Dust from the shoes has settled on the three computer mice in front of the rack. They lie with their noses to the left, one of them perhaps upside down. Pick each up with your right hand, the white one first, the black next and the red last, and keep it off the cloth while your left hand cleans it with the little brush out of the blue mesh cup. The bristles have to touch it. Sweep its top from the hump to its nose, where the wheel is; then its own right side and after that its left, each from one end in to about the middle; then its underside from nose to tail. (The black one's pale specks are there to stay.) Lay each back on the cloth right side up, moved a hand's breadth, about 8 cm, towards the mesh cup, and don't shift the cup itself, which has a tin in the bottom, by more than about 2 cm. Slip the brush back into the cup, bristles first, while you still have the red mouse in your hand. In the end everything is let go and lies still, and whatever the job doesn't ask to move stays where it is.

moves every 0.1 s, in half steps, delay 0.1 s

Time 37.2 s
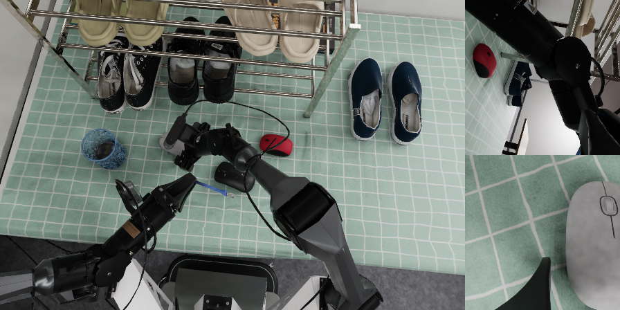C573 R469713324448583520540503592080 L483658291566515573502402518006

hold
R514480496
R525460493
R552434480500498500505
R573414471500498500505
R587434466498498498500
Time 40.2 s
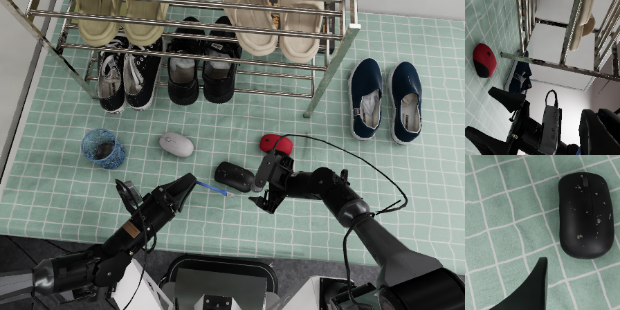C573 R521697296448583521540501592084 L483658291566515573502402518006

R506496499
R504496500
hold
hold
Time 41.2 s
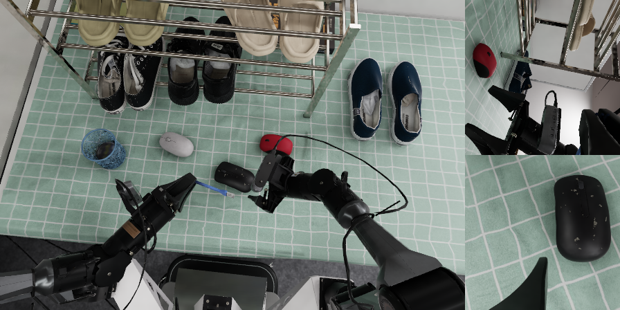C573 R520698297447581524542500591084 L483658291566515573502402518006

R469548512
R473540509
R473532509
R475528509
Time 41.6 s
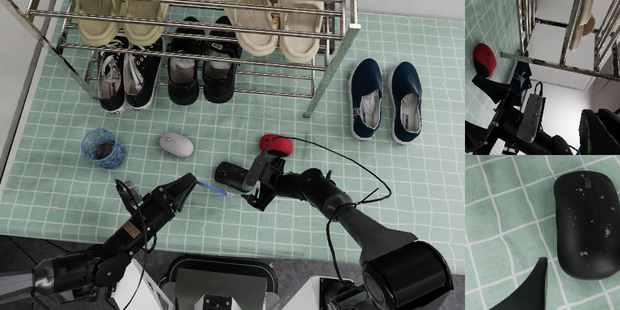C573 R516707299448582524543500590084 L483658291566515573502402518006

R479524508
R483518506
R485516506
R485516506
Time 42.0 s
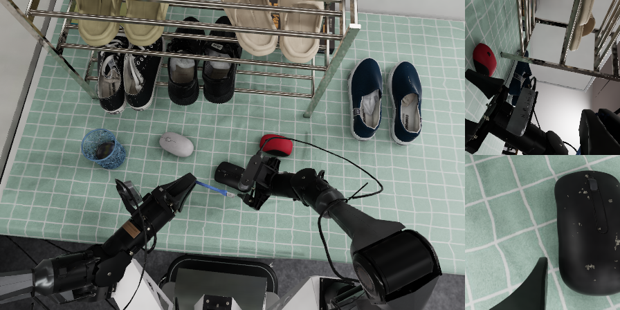C573 R514709300448582524543500590084 L483658291566515573502402518006

R483516506
R482518504
R484516504
R488510501
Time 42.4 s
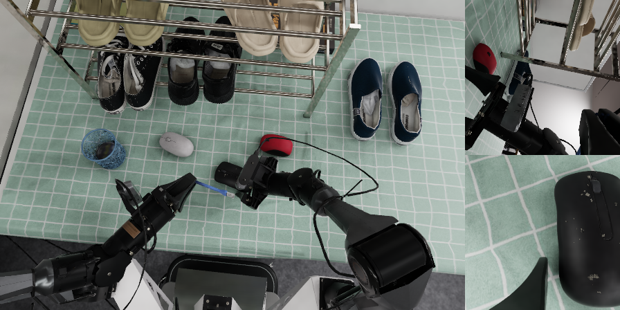C573 R513712301448582525543500590084 L483658291566515573502402518006

R490506501
R490504501
R490504501
R492506499500496500460
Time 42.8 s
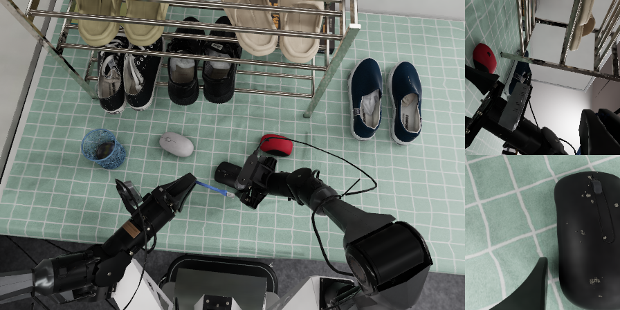C573 R512712301448582525543500590084 L483658291566515573502402518006

R494504499498498500460
R496502498500498500460
R498502498498498500460
R500502498500498500460
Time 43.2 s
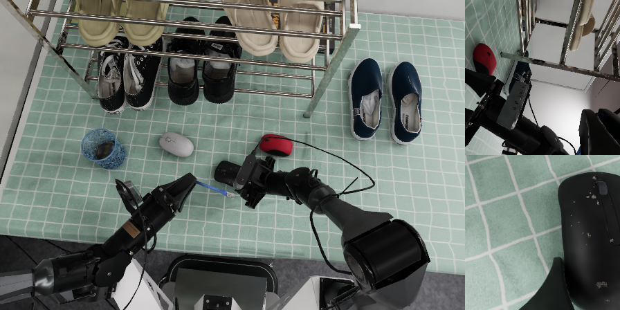C573 R512712301448582524542500591062 L483658291566515573502402518006

R500502498498500500460
hold
hold
hold
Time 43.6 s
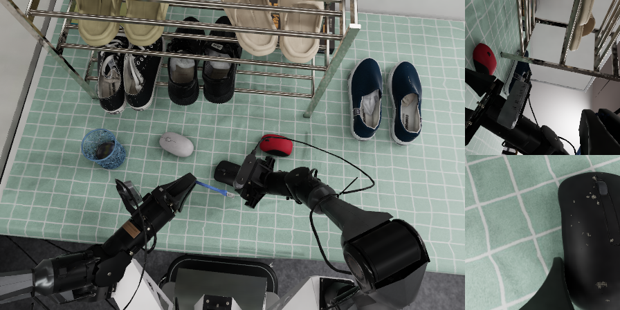C573 R511712301448582524542500591062 L483658291566515573502402518006

hold
R496480498
R494460499500498502490
R498438496496500502490 L501502512507502505496
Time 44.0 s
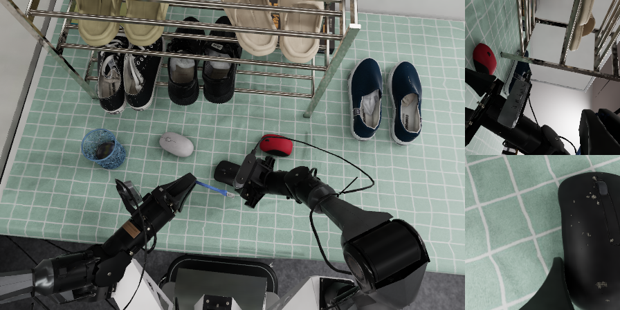C573 R512712301449583523542501591062 L483658291566515573502402518006

R502418498494502503490 L505504524515504510496
R514430498482508502490 L508510535520508518496
R528454497470514499490 L513516541523512524496
R538466498463520496490 L521516544521516526496
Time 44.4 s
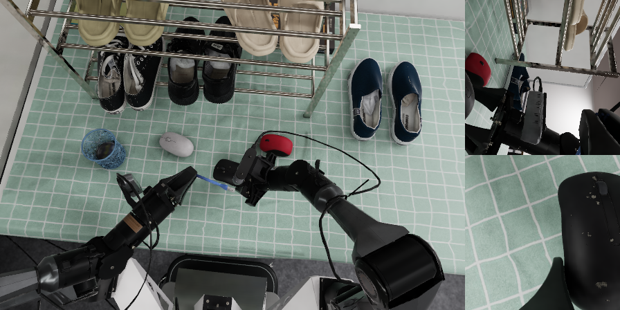C573 R512703300448584517543508590062 L484657295567512573508401509006

R540466497461522492490 L532508547521518524496
R538454496462524488490 L534500552521522524496
R538442494464526486490 L533496557521522524496
R532436484466526482490 L531500559517524526496
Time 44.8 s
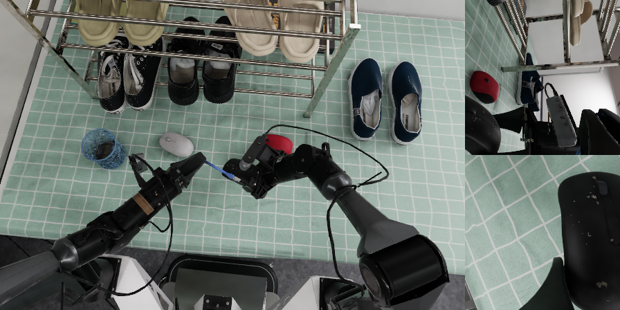C573 R517698299454589503554525581062 L488659304572514568524403495006

R526430477466524482490 L529504561515526528496
R521436475472522483490 L537508556515530526496
R516444478478518484490 L544510547513534523496
R510460485489512489490 L531510529508526513496
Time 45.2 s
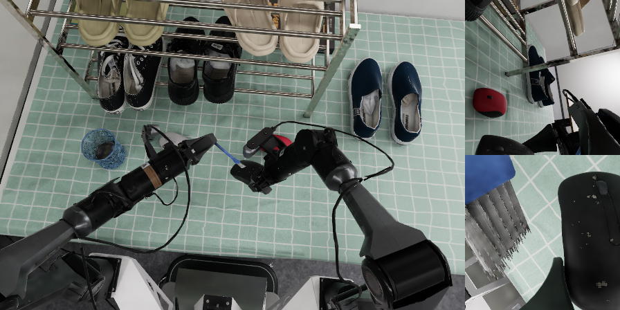C573 R522689296465593489568533565062 L496659315580521556538410479006

R503472492496506496490 L534504512503524506496
R500482496 L535502504502524502496
R496484500 L536498502500522500496
R496484502 L530498501500520500496
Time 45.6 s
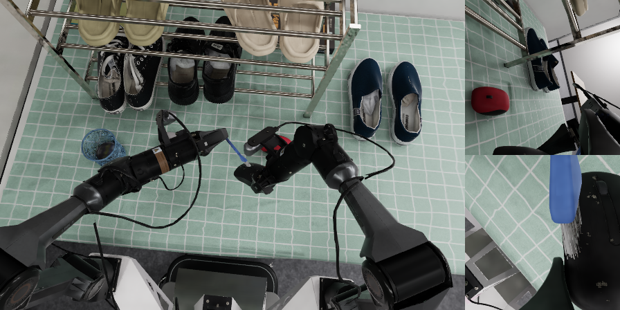C573 R523687294468594486571533562062 L501660317586523546538412472006

R496484502 L522498499500514498496
R496486502 L516500500498512498496
R498490500 L514502500498510498496
R498496500 L514504500498512498496
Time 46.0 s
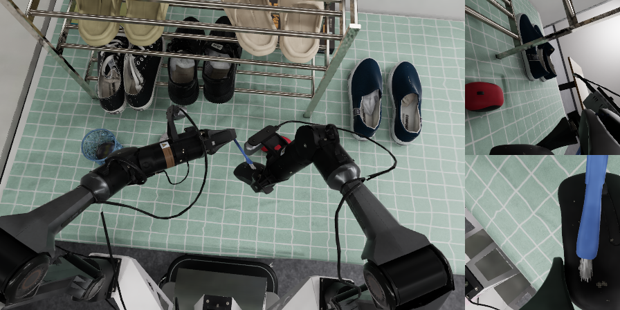C573 R523686295467594488571533563062 L505660316590523537536413467006

L516504500498512500496
L516504500498512500496
L510500501498508498496
hold
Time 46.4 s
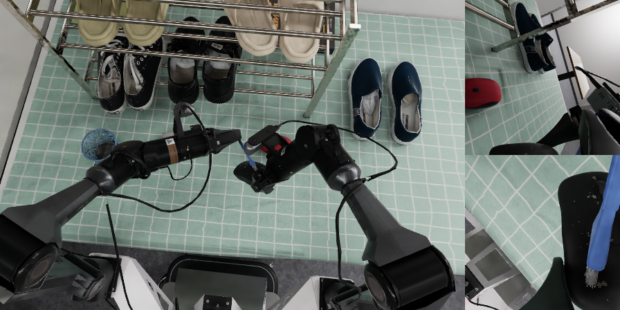C573 R523685295467594488571533563062 L508661316592524532535413465006

hold
L496498502
L496498504
hold
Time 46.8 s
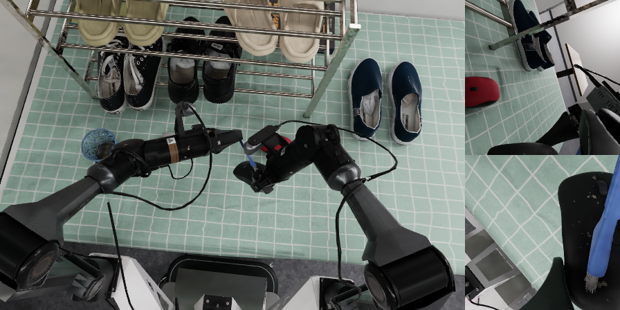C573 R523685295467594488571533563062 L508661316592524530534413465006

hold
hold
hold
L508508503
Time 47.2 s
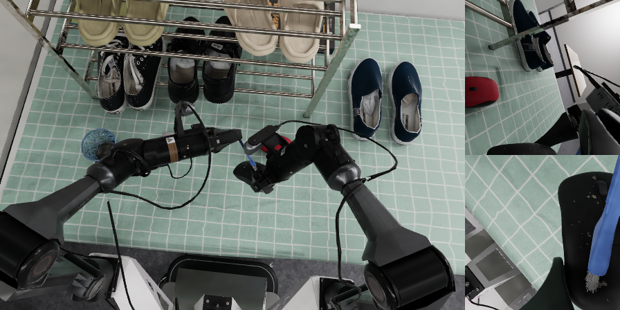C573 R523685295467594488571533563062 L508661316592524530534413465006

L517516508500498502496
L521522512
L525522511
L519524504
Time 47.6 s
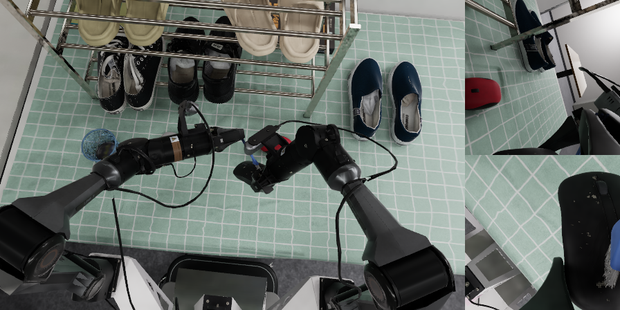C573 R523685295467594488571533563062 L511664318592524530534412466006

L509524495
L496522500
L485522508
L473528513502500502496
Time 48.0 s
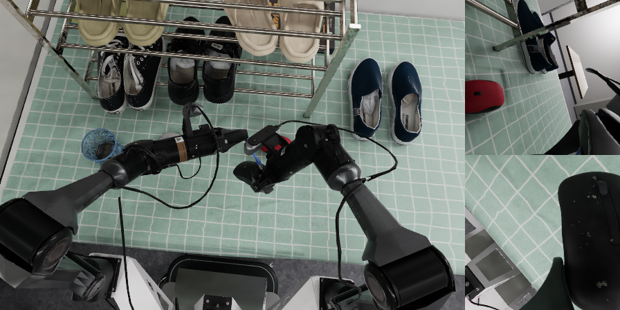C573 R523685295467594488571533563062 L512666319592523531534413465006

L466534518
L463540514
L465542510
L467544508
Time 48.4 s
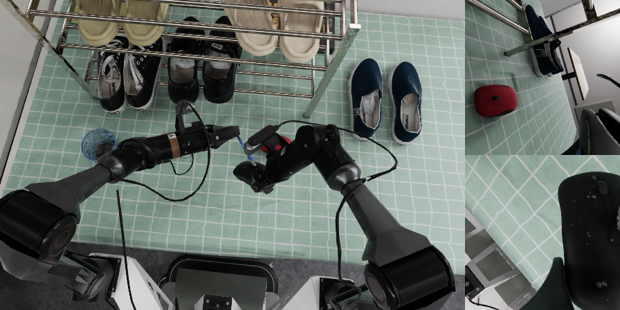C573 R523685295467594488571533563062 L506671323592523532534413465006

L468544506
L476540501
L480534498
L479514508
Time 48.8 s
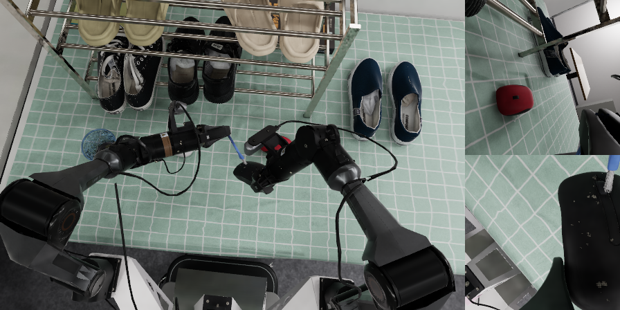C573 R523685294467594488571533563062 L501677325592523532534413465006

L474500521
R500498500517460504490 L453494507492490499496
R500498500531420508490 L434492489485476496496
R500500500529426507490 L445494480487478495496
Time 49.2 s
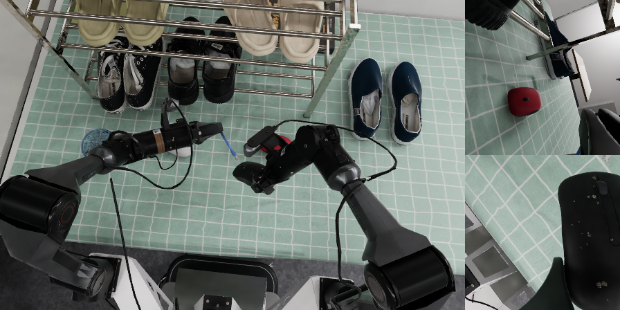C573 R523685295467594488557530576062 L494677326590525535536412470006

R500500500533412508490 L448496472485476492496
R500500500537398510490 L446502466481472490496
R500498502542386511490 L455512455475472489496
R500500502537396510490 L469516455475478489496
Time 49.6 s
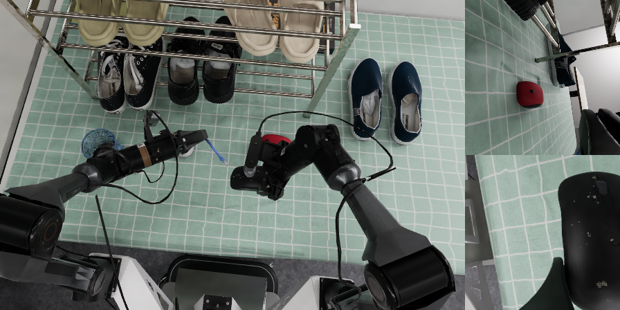C573 R523685295466594489515517597062 L487678322586525544536408483006

R502502498531414507490 L479514460479482490496
R504504496519440504490 L488508469487488491496
R504506496512456501490 L497504470491494493496
R504506496508466501490 L503504471491498495496
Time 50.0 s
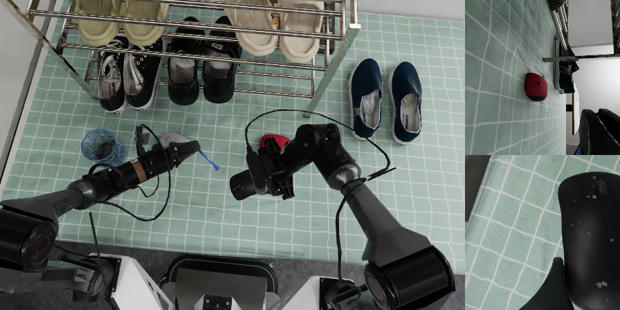C573 R523685296465593491470499595062 L483681317583527549533406497006

R504506496506472499490 L505502473494498497496
R504506496506474499490 L505502475494498497496
R504506496504476500490 L503504477494498497496
R504506496504476500490 L501504478494498497496
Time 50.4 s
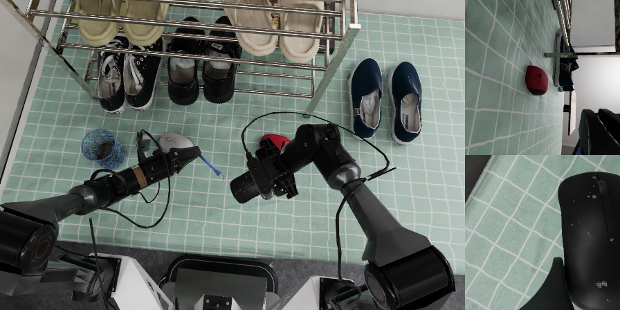C573 R523685296465593491456492589062 L483683313583528549531405502006

R504506496504478500490 L503504475494500497496
R504506496502482498490 L504502479
R504506496500490498490 L502498486
R504506496498494496490 L501496490
